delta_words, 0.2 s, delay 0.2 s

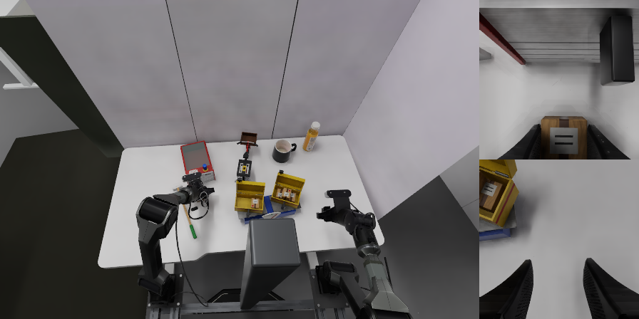R 343 895 356, -4 86 52, 100 1 8, 40. L -190 1049 496, -11 92 38, 96 0 28, 34. Camera 1072, 0 84 55, 100 0 0

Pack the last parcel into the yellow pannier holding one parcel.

R right 0 tipaway 0 close 1 L right 13 up 51 near 20 cw 2 close 4
